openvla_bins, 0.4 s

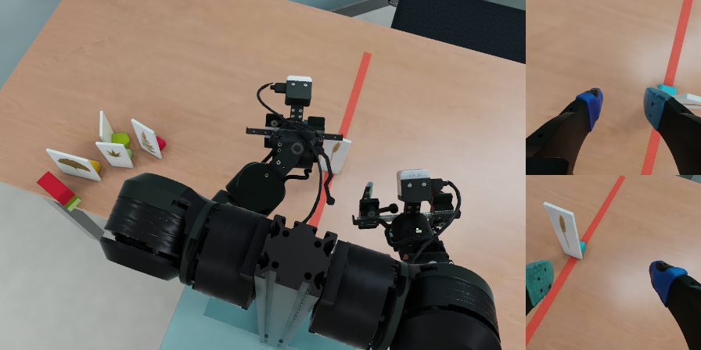R 226 20 810, -1 -61 79, 100 -7 -5, 76. L 58 -93 895, 4 -28 96, 100 7 -2, 33. Camera 970, 0 -40 -92

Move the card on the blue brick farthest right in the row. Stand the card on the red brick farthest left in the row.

120 121 136 118 131 138 199 92 128 137 128 115 103 87
